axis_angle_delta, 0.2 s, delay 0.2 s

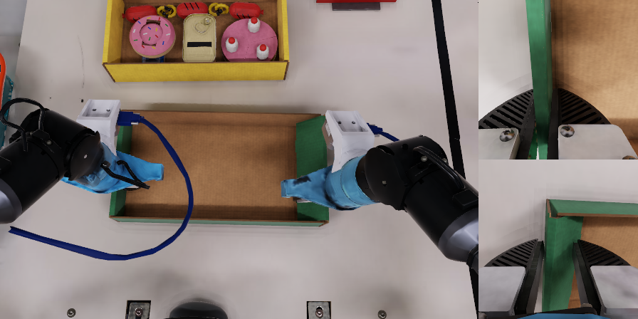R 246 -147 191, 9 19 -98, -6 98 19, 30. L 268 168 170, 5 0 -100, -2 -100 -1, 10. Camera 122 -29 834, 27 1 -96, 0 -100 -1

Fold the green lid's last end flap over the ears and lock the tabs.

right position: 1.2 -0.3 -1.3; rotation: -0.87 0.21 -0.45 9.0; gripper: 2.2
left position: 0.0 -0.1 0.0; rotation: -0.35 0.34 0.87 0.4; gripper: 0.0
